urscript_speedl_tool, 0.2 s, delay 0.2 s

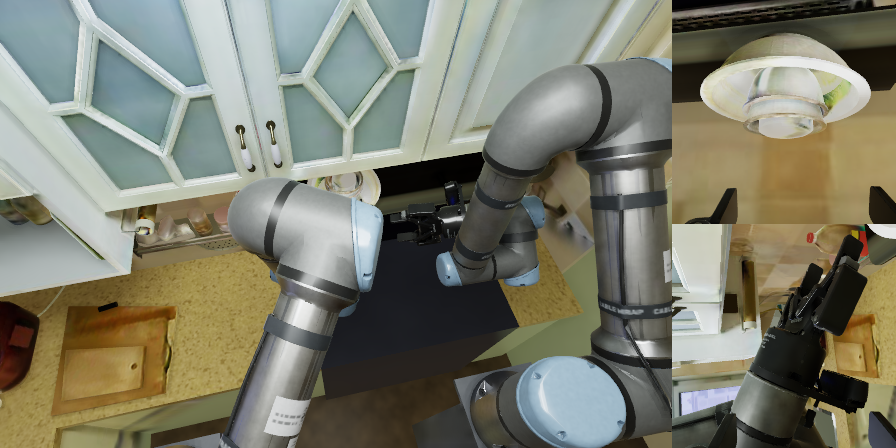R 141 777 476, -95 32 5, 32 95 -2, 88. L 25 871 622, -5 46 89, -100 1 -6, 88. Camera 1561, 0 85 53, 100 0 0

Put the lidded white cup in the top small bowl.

halt
